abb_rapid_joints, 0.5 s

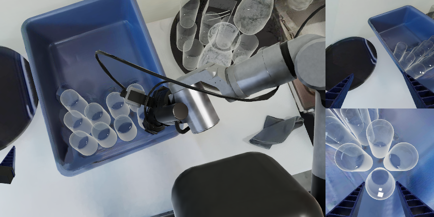R joints 62 -177 -70 -113 -77 33 -40, 364 40 113, 27 39 -88, 83 -55 1, 66. L joints 47 66 59 -123 108 50 117, 339 422 268, 77 -29 -58, -36 -93 -2, 103. Camera 130 58 1013, 25 -7 -97, -26 -97 0
T_ROB_R: MoveAbsJ [61.7,-177.3,-69.7,-113.3,-76.9,33.4,-39.6], vmax, fine, tool0;
T_ROB_R: g_MoveTo 66.3;
T_ROB_L: MoveAbsJ [46.7,65.9,59.4,-123.0,108.1,49.9,117.4], vmax, fine, tool0;
T_ROB_L: g_MoveTo 103.4;

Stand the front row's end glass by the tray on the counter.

T_ROB_R: MoveAbsJ [66.2,-177.6,-73.4,-111.9,-74.9,36.6,-40.6], vmax, fine, tool0;
T_ROB_R: g_MoveTo 66.1;
